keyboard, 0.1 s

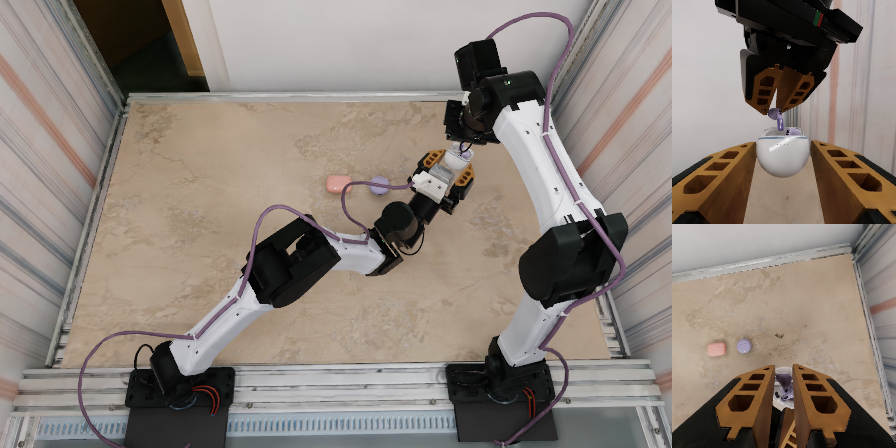R 250 696 601, 8 87 49, 99 0 -17, 15. L 237 741 563, 57 -34 75, 79 -2 -61, 49. Camera 950, 0 87 50, 100 -1 0

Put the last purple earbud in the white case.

R> f1 s1 x4 L> x43
